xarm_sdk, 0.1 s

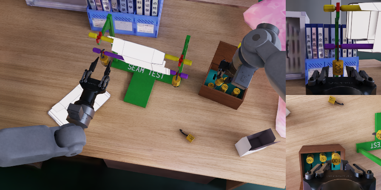R 606 -165 180, 14 15 -98, 20 96 18, 23. L 596 247 167, 100 -10 0, -10 -100 0, 44. Camera 92 -6 1163, 38 8 -92, 21 -98 0
right.set_servo_cartesian([605.9, -165.5, 180.1, 169.7, 6.1, 167.1])
right.set_gripper_position(191)
left.set_servo_cartesian([596.2, 247.1, 166.9, 131.7, -90.0, 42.7])
left.set_gripper_position(364)

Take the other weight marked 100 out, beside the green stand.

right.set_servo_cartesian([564.9, -167.2, 197.3, 167.7, 3.1, 166.9])
right.set_gripper_position(104)
left.set_servo_cartesian([596.1, 247.0, 167.2, -2.2, -90.0, 176.6])
left.set_gripper_position(369)
